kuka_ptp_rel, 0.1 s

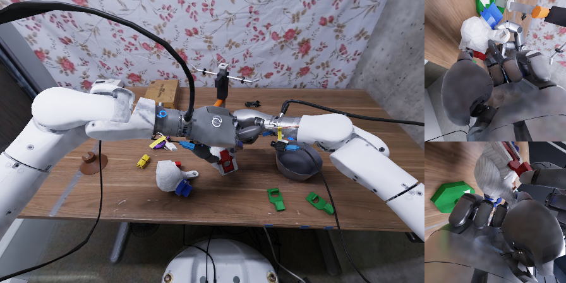R joints -47 -35 -23 -102 5 1 38, 480 19 159, -35 83 -44, -93 -25 26, 20, tips -38 -146 234, -38 -176 234, -13 -138 139, 5 -143 129, 24 -148 124. L joints 42 37 19 -117 68 -58 -20, 428 0 155, 37 -13 -92, 37 -89 27, 35, tips -58 145 226, -56 189 226, -25 148 130, -6 152 122, 12 163 111. Camera 111 24 538, 69 1 -73, 0 -100 -1

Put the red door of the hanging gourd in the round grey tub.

R: GRIP(0.0)
L: PTP_REL {A1 0.01, A2 0.00, A3 0.00, A4 -0.02, A5 -0.03, A6 0.00, A7 -0.06}
L: GRIP(36.6)
